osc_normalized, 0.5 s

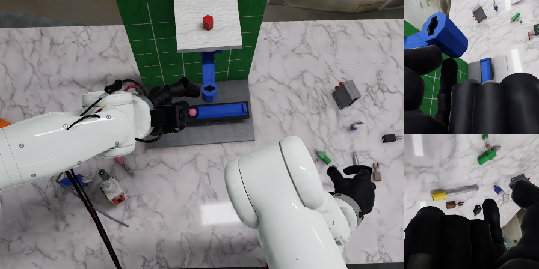R 375 -357 126, 82 23 -53, 3 90 44, 27, tips -16 -139 197, -5 -168 190, -30 -137 94, -13 -136 82, 2 -128 80. L 501 -17 340, 55 -84 4, 1 -4 -100, 7, tips -23 160 178, -16 162 174, -29 139 85, -18 136 76, 1 130 70. Camera 165 -24 1124, 29 0 -96, -2 -100 0

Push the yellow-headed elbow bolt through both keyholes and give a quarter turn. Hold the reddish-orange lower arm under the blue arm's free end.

[-0.208, -0.286, -0.231, -0.342, 0.075, 0.099, 0.32, 0.000, 0.000, 0.000, 0.000, 0.000, 0.000, 0.000, 0.000, 0.000, 0.000, 0.000, 0.000, 0.000, 0.000, 0.000, 0.026, 0.068, 0.000, -0.001, 0.000, -0.181, 0.62, -0.019, -0.021, 0.016, -0.012, 0.025, 0.017, 0.000, 0.000, 0.000, 0.000, 0.000, 0.000, 0.000, 0.000, 0.000]
